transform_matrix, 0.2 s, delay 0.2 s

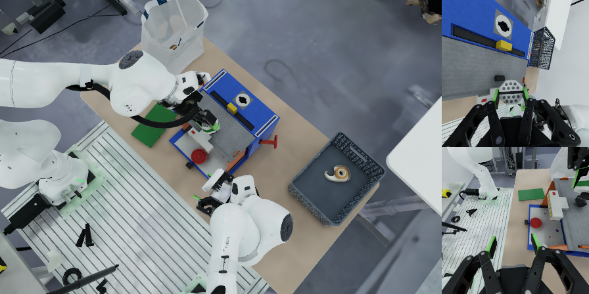R 328 -109 215, -16 77 -62, 99 16 -5, 76. L 488 10 260, 23 -55 -81, 17 -79 59, 56. Camera 255 -259 1183, 21 20 -96, 68 -73 0
right matrix: -0.057 0.986 -0.158 0.328 0.615 0.159 0.773 -0.109 0.787 -0.053 -0.615 0.215; gripper: 0.076
left matrix: 0.960 0.167 0.226 0.488 0.267 -0.793 -0.548 0.010 0.088 0.586 -0.806 0.260; gripper: 0.056

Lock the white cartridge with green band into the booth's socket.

right matrix: -0.195 0.967 -0.162 0.327 0.674 0.252 0.694 -0.118 0.713 0.026 -0.701 0.210
left matrix: 0.957 0.112 0.266 0.535 0.216 -0.888 -0.405 0.008 0.191 0.446 -0.875 0.263; gripper: 0.016
